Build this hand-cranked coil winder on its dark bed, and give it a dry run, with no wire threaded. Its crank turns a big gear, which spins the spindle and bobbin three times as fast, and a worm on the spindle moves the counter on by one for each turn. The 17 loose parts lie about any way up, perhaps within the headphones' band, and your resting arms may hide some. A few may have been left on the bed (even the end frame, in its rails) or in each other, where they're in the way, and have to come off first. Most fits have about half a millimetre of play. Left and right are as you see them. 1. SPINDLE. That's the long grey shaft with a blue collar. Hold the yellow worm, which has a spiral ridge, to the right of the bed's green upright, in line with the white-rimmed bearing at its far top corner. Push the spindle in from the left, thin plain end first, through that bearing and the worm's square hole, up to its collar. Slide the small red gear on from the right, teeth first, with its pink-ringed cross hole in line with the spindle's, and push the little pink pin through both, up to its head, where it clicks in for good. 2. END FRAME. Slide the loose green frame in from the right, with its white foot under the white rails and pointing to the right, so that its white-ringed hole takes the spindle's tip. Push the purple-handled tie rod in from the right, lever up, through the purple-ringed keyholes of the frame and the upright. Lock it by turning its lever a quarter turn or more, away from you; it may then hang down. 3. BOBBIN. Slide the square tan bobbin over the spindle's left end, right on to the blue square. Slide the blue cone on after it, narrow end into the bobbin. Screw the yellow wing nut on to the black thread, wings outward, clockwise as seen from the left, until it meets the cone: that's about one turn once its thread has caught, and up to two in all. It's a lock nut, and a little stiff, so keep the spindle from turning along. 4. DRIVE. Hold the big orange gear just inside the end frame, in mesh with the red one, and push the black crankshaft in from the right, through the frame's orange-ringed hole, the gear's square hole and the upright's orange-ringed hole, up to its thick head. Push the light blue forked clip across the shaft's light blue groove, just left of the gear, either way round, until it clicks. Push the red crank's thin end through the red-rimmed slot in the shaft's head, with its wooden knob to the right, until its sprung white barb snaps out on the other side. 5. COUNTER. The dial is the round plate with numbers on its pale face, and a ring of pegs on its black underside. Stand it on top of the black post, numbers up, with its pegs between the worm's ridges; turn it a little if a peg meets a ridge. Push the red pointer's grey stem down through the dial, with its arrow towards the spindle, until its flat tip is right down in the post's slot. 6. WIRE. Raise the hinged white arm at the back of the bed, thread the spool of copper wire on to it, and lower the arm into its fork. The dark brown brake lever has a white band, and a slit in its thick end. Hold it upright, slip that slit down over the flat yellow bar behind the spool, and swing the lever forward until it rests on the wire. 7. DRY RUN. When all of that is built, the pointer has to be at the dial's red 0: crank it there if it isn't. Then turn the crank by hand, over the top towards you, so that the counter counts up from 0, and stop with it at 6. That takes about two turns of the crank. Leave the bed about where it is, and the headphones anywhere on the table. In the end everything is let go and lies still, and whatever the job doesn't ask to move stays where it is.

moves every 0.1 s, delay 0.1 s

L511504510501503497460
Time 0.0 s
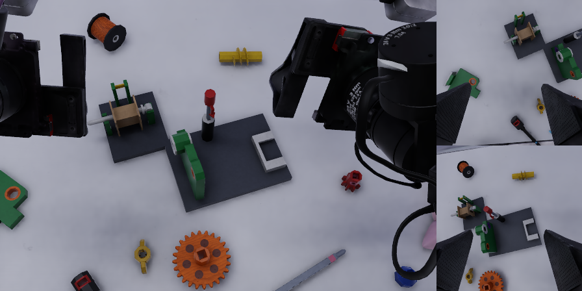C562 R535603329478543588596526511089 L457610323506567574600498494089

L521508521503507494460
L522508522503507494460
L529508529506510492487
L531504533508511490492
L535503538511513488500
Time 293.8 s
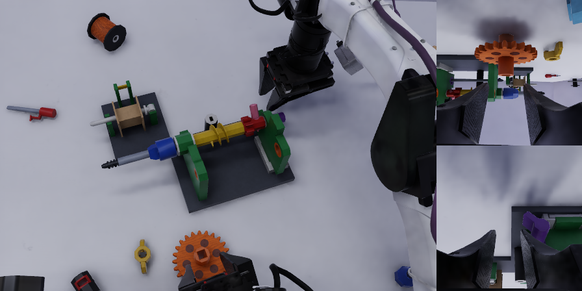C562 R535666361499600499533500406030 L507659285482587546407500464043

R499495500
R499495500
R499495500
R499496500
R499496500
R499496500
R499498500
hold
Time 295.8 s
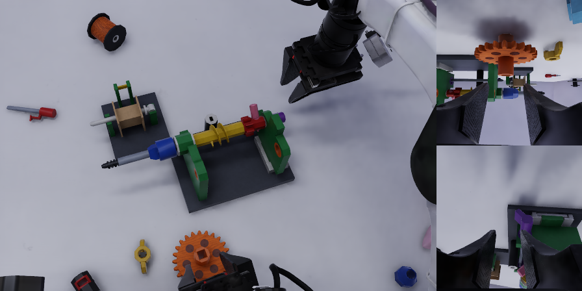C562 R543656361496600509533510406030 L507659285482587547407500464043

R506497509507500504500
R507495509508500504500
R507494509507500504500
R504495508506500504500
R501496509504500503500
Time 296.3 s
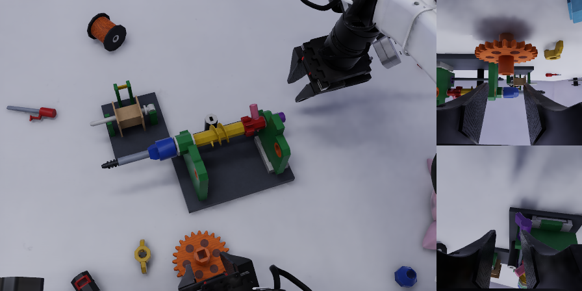C562 R546655361494599516533517407030 L507658285482586547407501464043

R500500507503500502500
R499501505
R500501505
R500501504
R500500504
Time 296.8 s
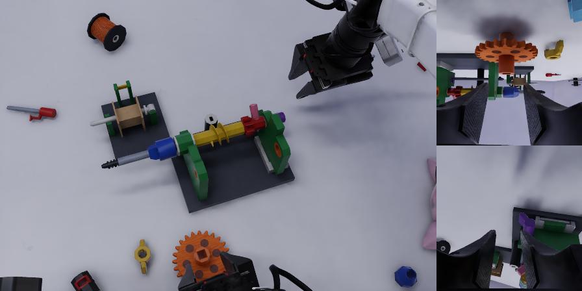C562 R546655362493598518533520408030 L507658285483586547407501464043

R500500503
hold
hold
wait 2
L498507504499500500494
L497512508499500500494
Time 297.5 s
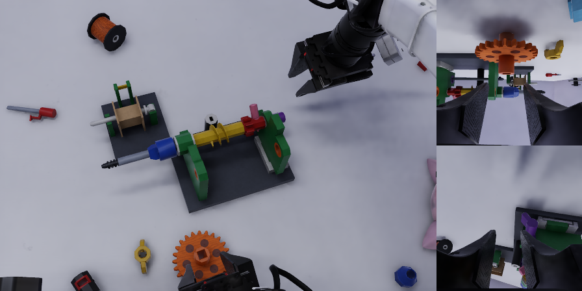C562 R546655363492598519533521408030 L507658285482586547407501464043

L498513508
L502513509
L504512511500500497500
L503513511
L503512510
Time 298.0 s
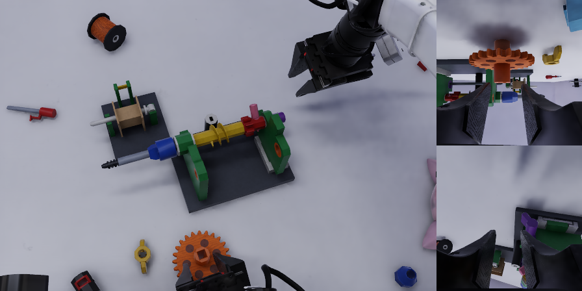C562 R546655363492598519533521408030 L505662286482586547406499465038

L503511510
L503511510
L502512511
L502511510
L503509508
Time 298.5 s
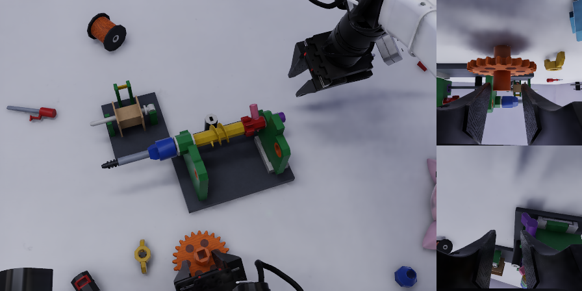C562 R546655363492598519533521408030 L504664288483587547406500465038

L503507506
L503506506
L502506506
L502506505
L502506505
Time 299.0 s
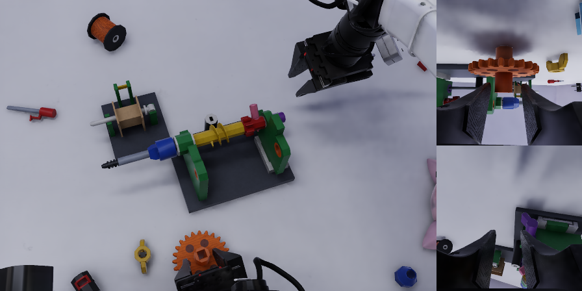C562 R546655363492598519533521408030 L505665289484587547406501465038

L501506503
L500506502
L500505500
L500502500
hold
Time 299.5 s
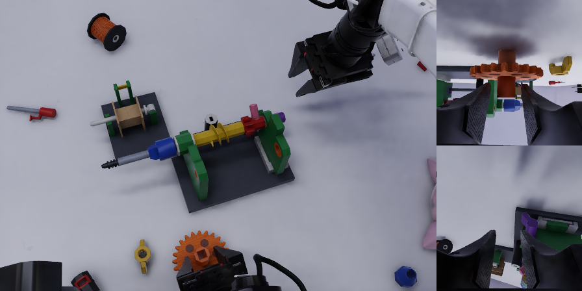C562 R546654363492598519533521408030 L505666290484587547406501465038

hold
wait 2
L500499500500500500462
L500499500500500500462
L500499500500500500476
L500499500499500500479
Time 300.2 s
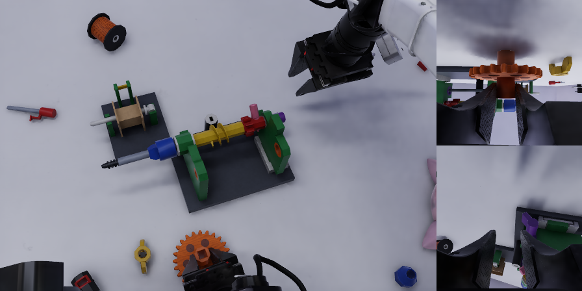C562 R546654363492598520533521408030 L505666290483587547406501465022

L500499500499500500479
L500500500500500500479
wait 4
L500490499
L500480499
L500473499
L501467499
L494467507499493494490
L486468515499486490490
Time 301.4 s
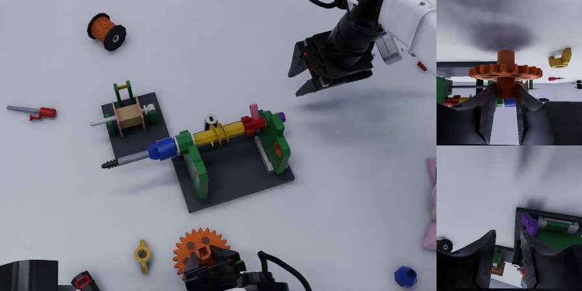C562 R546655363492598520533521408030 L505663290482586547406499465022

L480469522498480486490
L478471525498476484490
L478473522498475483490
L479475519498475483490
L479475517499474482490
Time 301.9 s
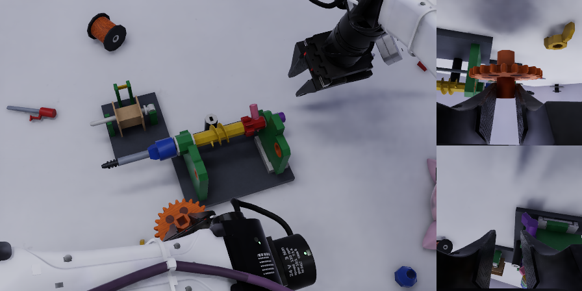C562 R546655363492598519533521408030 L497656300481589541417508444022

L479474516499474481490
L479474515500474480490
L479473515500474480490
L479474513500474480490
L478475512500474481490
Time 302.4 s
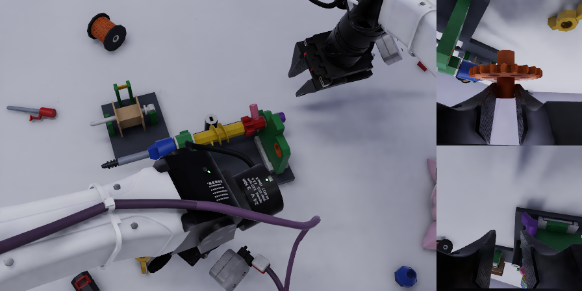C562 R546655363492598519533521408030 L487650308484592536441520422022

L478476511501474481490
L479475511502474480490
L479475510502474480490
L479475509503474480490
R491488500500496500519 L479476508503474480490
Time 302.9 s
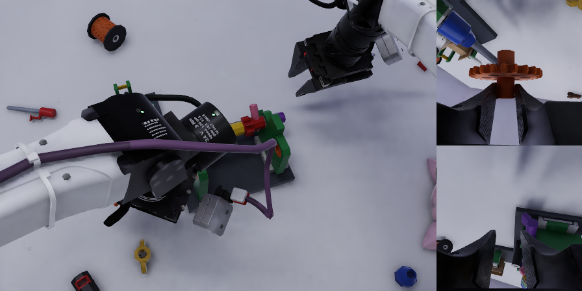C562 R546655363492598519533521408030 L476644314488594532471527408022

R482477501500493499519 L480477507503475480490
R482477500500492499514 L488481504503481484490
R477475492500489498500 L492483503503484485490
R473476482497486496500 L494484502503485486490
R468472481497484495500 L492484503504484485490
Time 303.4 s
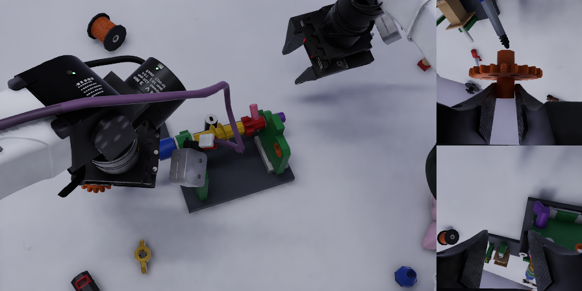C562 R542646366491597522537524410049 L467640317493595531499531405022

R474479484498487496500 L493484503504486487490
R475485476497486495500 L493483503505486486490
R475489470497484494500 L492484502505485486490
R471486473499482494500 L490485503505484485490
R464487472501479494500 L486484503505481484490
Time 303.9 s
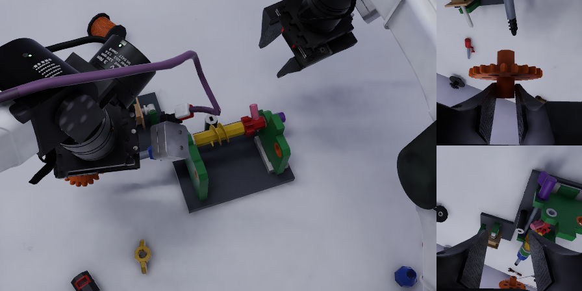C562 R531636362489597521551524417049 L461637319496595532518532407022

R462492470502478493500 L486485502506481484490
R470498472501481493500 L489488502505483485490
R469502472502480493500 L489489501505482485490
R468501474504479493500 L489490501506482484490
R471502479504481494500 L491492501505483485490
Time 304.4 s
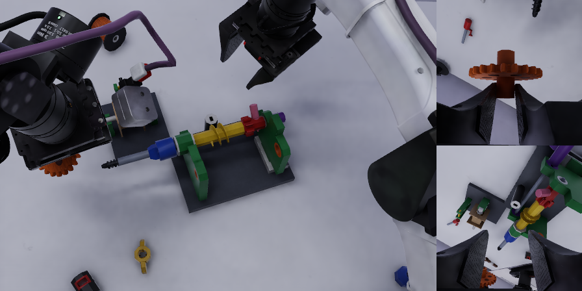C562 R517633352488597520570523432049 L453633320499594534541532414022

R468502477505480494500 L490490502507483485490
R467503476505479495500 L490489504508482484490
R472505479505481495500 L492490504508484485490
R469505476506480495500 L491489504508483485490
R467506475507479495500 L492489505509482484490
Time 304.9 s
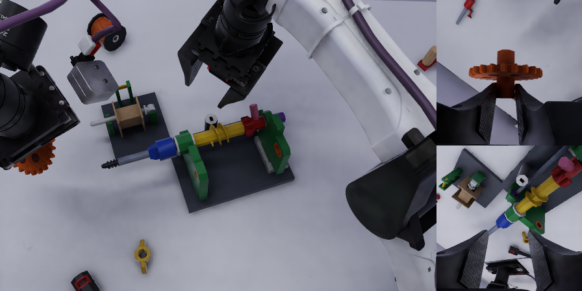C562 R504633343487597520585521451049 L445631319501593537561529426022

R471507478506481496500 L494490505509484485490
R469507475507480496500 L492490505510483485490
R469506473507480496500 L492488505510483484490
R474505477507482496500 L494489506510484485490
R471502473508480497500 L493488506511483485490
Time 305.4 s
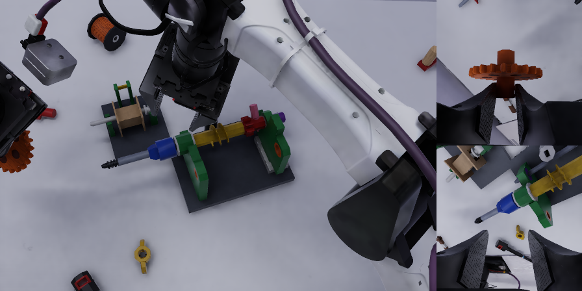C562 R493636333486597521594519473049 L438629318502591542578525442022

R471502471508479497500 L493488506512483485490
R475503474508481498500 L494489506511485486490
R474502471508480498500 L492487506512484486490
R474502468509480498500 L493486507513484485490
R476495473509482500500 L494488507512485486490
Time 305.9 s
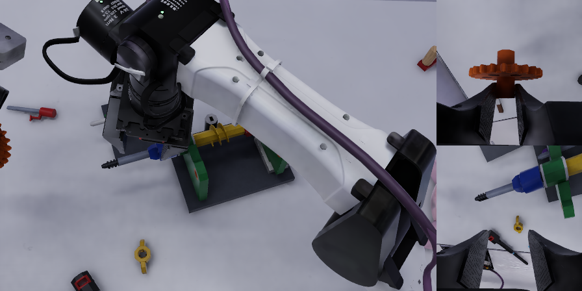C562 R483639321485596521599517496049 L431627317502588547590519461022

R475496469509481500500 L493487506513485486490
R475495467510480500500 L493486507514484486490
R479497471509481500500 L494486507513486487490
R478500468509480499500 L493485507514485487490
R478502467509480500500 L494484508514486487490
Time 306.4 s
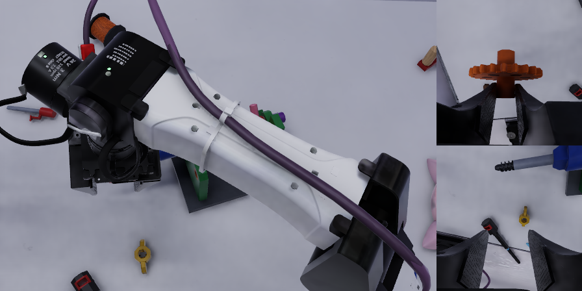C562 R474642309482596522597513519049 L425625315500585553598511482022

R479504469509481500500 L494486508514487488490
R481512468508482499500 L498487509513491490490
R481514469508482499500 L503489511511496493490
R481519470508482499500 L506490512510499494490
R485512480507487500500 L507491513509500495490
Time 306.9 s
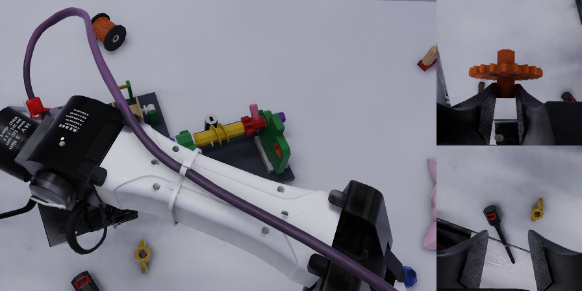C562 R467648295481596522591509541049 L421623313499581558600504496022

R486517481506488499500 L506491513509500496490
R489522484506489498500 L505491513509500496490
R491530484505489497500 L504492511508500497490
R492533482504490496500 L503492509506500498490
R492528485504491497500 L501495506504500499490
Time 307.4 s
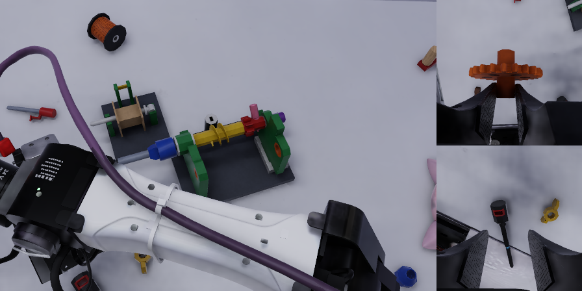C562 R463654288480595522585505553049 L423622315501579562600501496022

R493522489504493498500 L500497504
R495519491504494498500 L500499502
R497517492504494498500
R498518491504494498500
R499518491504495497500
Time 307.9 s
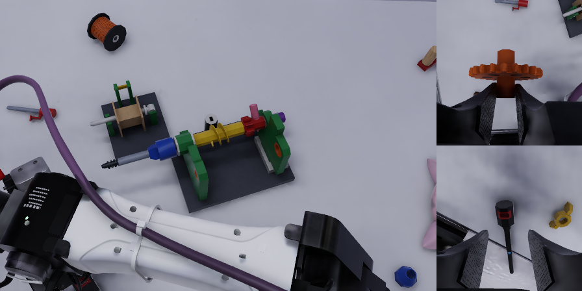C562 R462659285481596522582503558049 L423621317502576564600500496022

R498517491503495498500
R497515492503495498500
R498515493503495498500
R499513494503496498500
R499511495503497499500
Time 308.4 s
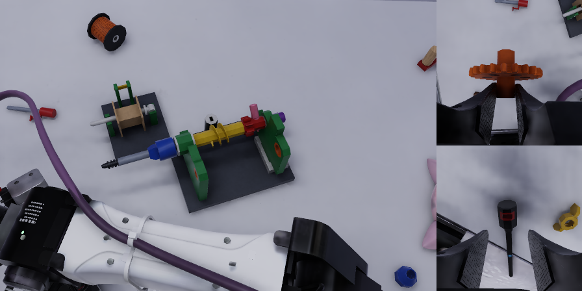C562 R461662283481596522580502561049 L423621317502576564600500496022

R500509495503497499500
R500509496503497499500
R500508496503498499500
R500507496503498499500
R500505496503498499500
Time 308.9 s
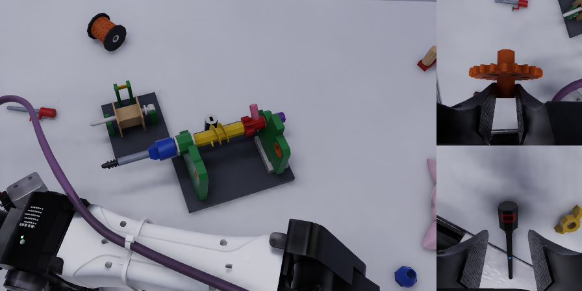C562 R461664282482596522579501561049 L423621317502576564600500496022

R500502498
hold
R500500502
R500498502
R500498502
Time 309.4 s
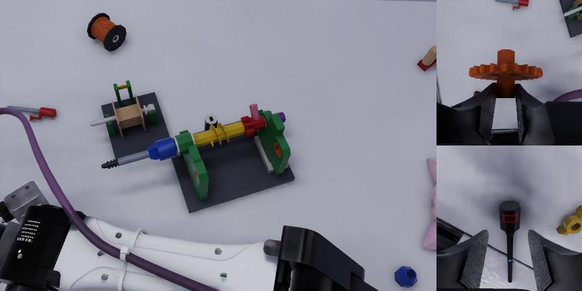C562 R461666281482595524578499563049 L423621317502577564600500497022

R500498501
R500498501
R500498501
R500498501
R500498500
R500498500
R500498500
R500498500
R500498499
R500498499
R500498500
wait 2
R500498499
R497506503499500501495
R496511506499500501495
R495513506
R494517507
R495521508
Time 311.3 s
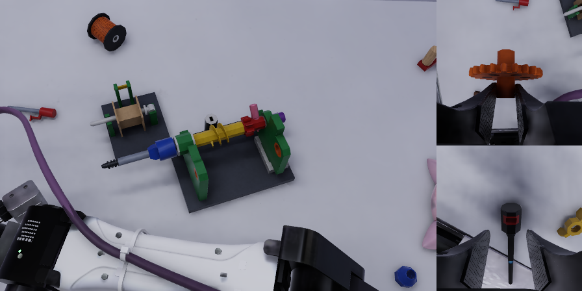C562 R460666281481595524578499563045 L423621316502577564600500497022

R496524508
R497525507498500500500
R497524506
R497523505
R497523505
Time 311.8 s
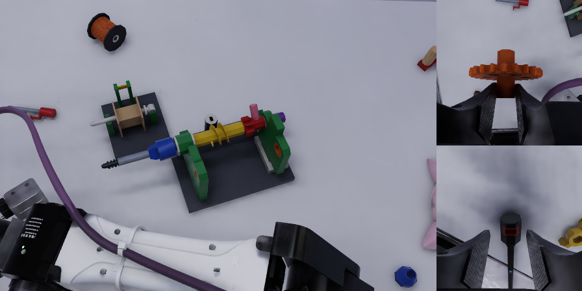C562 R459669283480595525578500563045 L423621316502577564600500497022

R498523504
R500522503
R501520502
R502517502
R502517502
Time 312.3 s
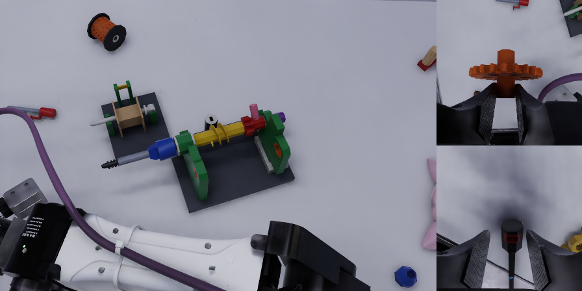C562 R458670284479594525578501563045 L423621316502577564600500497022

R503517502498500498500
R503515501
R502511501
R500504500
R498499499
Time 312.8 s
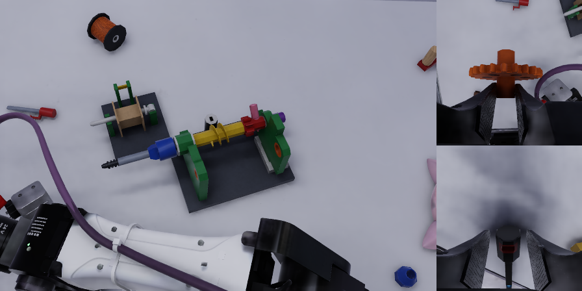C562 R459675285481595523578500563045 L423621316502577564600500497022

R498497500
R499497500
R500497500
R500497500
R500497500
R500498500
R500498500
R500498500
R500498500
R500498500
R500498500
R500498500
R500498500
R500498500
hold
R500498500
R500498500500501500460
R500498500500500500460
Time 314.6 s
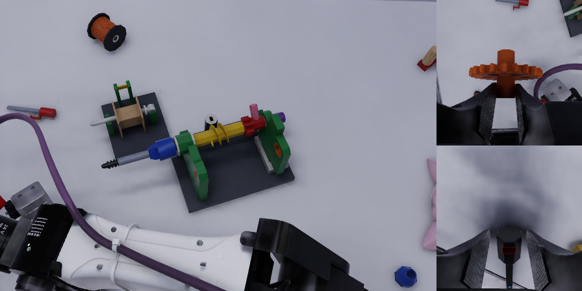C562 R459675285481595523578501563038 L423621316502577564600500497022

R500498500500501500468
R500498500500500500473
R500498500500500500473
R500498500500500500473
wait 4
R499498500
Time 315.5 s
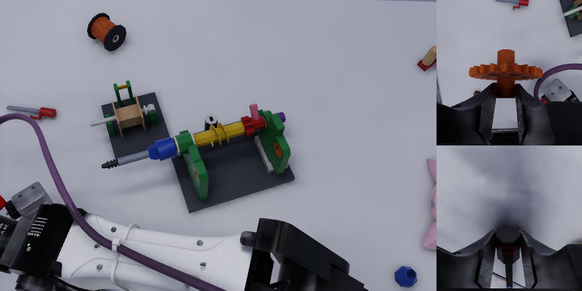C562 R459675284481595523578500563028 L423621316502577564600500497022

R498498500
R498498500
R498498500
R498498500
R498498500
R498498500
R498498500
R498499500
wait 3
R500485500
R501470500
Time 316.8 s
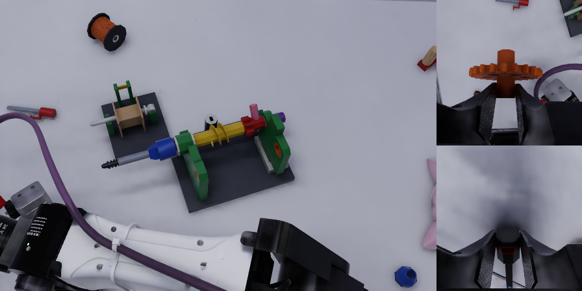C562 R459675284481595523578500563028 L423621316502577564600500497022

R501471500
R510467497
R520465495
R525460493
R529456494500501498490
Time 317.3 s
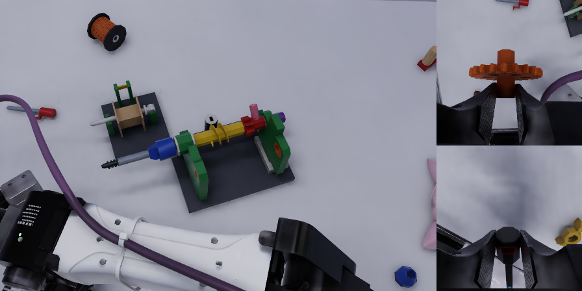C562 R459664284479595523578501563028 L423621316502577564600500497022

R533458494
R538464494499502496490
R533481496499502495490
R535488506498506494490
R537492515498509494490
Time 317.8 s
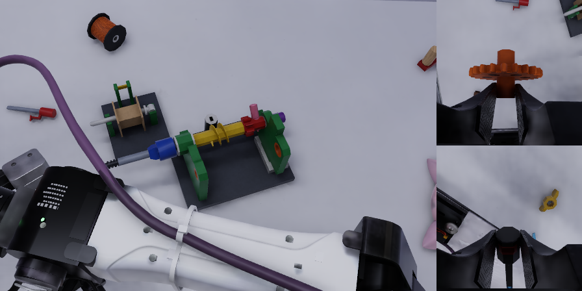C562 R466645282476594524578503563028 L423621316502577564600500497022

R543491523498513494490
R536493520498511495490
R534493522499513497490 L508500506501504500490
R534496524499514497490 L515501513502507500490
R538500529498517496490 L521501519503510500490
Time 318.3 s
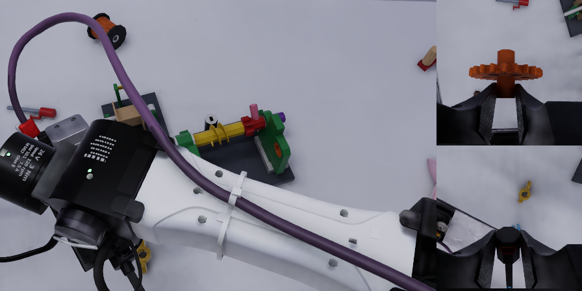C562 R477640290480595526585503553028 L423621317502577564600500496022

R531502524498514496490 L518499517504508500490
R531503526498515496490 L523498520506510499490
R533505525498516496490 L530497523507513498490
R536505528498517496490 L537498527508516498490
R540504531498519496490 L543500527507517497490
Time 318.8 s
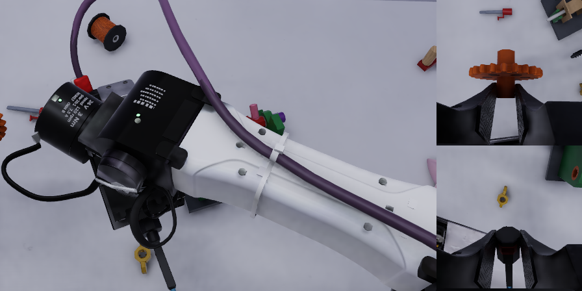C562 R486638300485595527593504537028 L432622322511576565599500484022

R541503532498520496490 L545500526508517498490
R541504528498520496490 L546499524508518497490
R542505526498520496490 L547499522508518497490
R543506524498520496490 L548500519508518497490
R543505524498520496490 L549499517508518497490
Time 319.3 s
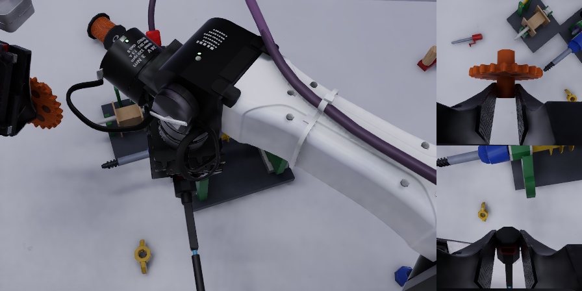C562 R499636313492596528599504514028 L448624330526572564593498464022

R543505522498519496490 L551499514508518497490
R544505521498519496490 L551500512508517496490
R545507519497519496490 L550500510508517496490
R546506517497520496490 L551500507508517496490
R546506515497520496490 L551501504507517496490
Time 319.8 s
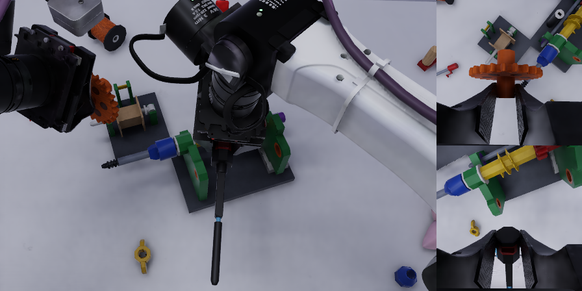C562 R512635324498596529599505491028 L467625333542567561584498445022

R546506513497520496490 L551502501507517496490
R546506511497520496490 L551503498506517496490
R547507510497520496490 L551502496507517496490
R547507509497520496490 L551503494506517496490
R547507507497520496490 L551503492506517496490
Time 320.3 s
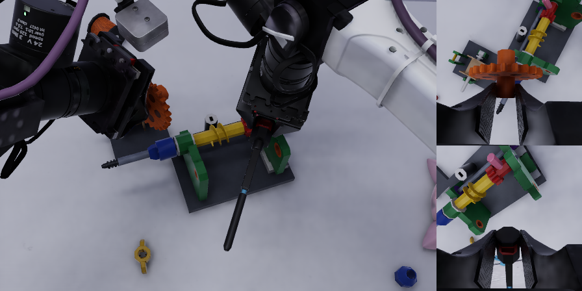C562 R527634331505596528594505467028 L485627332555563555571498430022

R547507505497520496490 L550504490506517495490
R546507503497519497490 L549503488506516495490
R547507501496519497490 L549503486506516495490
R547507500496520497490 L548506483506516495490
R546508499496520497490 L547509482505516495490
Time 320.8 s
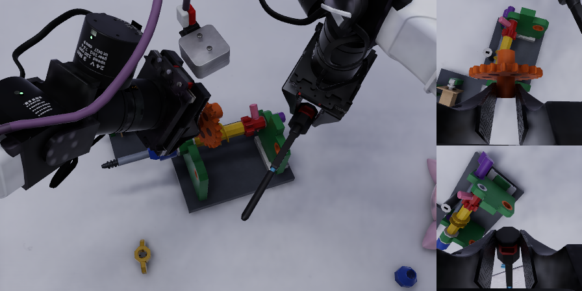C562 R543632335510596526584505446028 L503629327567559545557498418022

R545509497495520497490 L544514481505516495490
R545509495495520497490 L541520479505515495490
R545508494495519497490 L539525478504514496490
R547509492495520496490 L532532481504512496490
R548509491495521497490 L526537486504510496490
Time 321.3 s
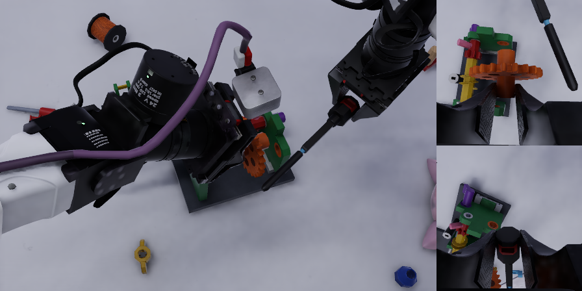C562 R558632337516596522569505427028 L519635320576555535542499409022

R543510490495519497490 L517535491504508496490
R544514491495521497490 L512529497503506497490
R545518492495522497490 L510521502504505496490
R539518492495519497490 L509512503504505496490
R536526500496517497490 L505514507504504497490
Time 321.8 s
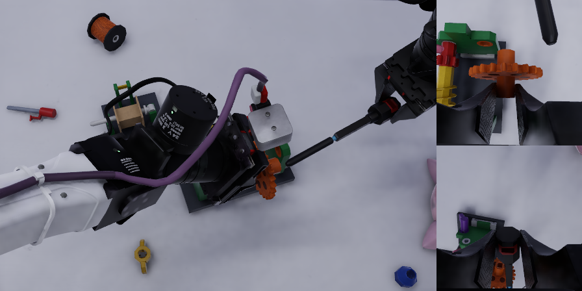C562 R574633337521597516548504413028 L524647318579554531537498407022

R532532507497515498490 L502516511503504498490
R524530508497511498490 L501513509502503498490
R518535511496509498490 L499514513502503498490
R511540514495505498490 L499512516502502498490
R506545515495503498490 L500507512503503498490
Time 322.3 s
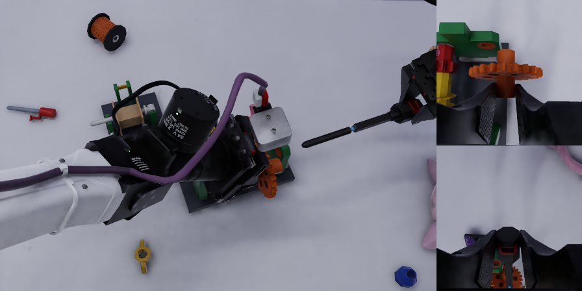C562 R583637340523596514535505406028 L525653321580553529535498406022

R506548515495503498490 L501503508503502498490
R506539509495503498490 L503495505504503497490
R506536508495502498490 L504491504504503497490
R507534506495502498490 L503492503503502497490
R507534506495502498490 L503493503503502497490
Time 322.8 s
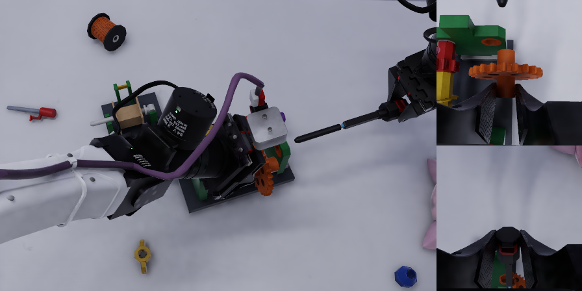C562 R583645346523596513534505406028 L524656323580553529535498406022

R507532503495502498490 L502493503503502497490
R507530501495502498490 L501495503502501498490
R507529499495502498490 L500497502
R507530498494502498490
R507532497493502498490
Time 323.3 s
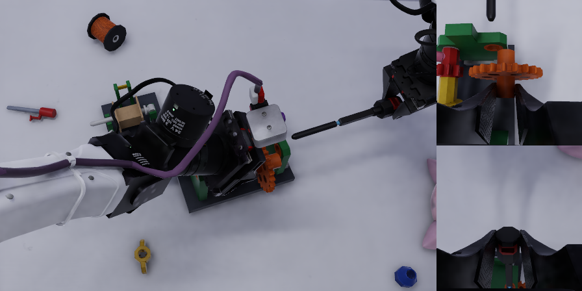C562 R583649349523596515534506406028 L525654323581551528533500406022

R507532497493502498490
R507531497493502498490
R507528496494502498490
R507525494494502498490
R507523493494502498490
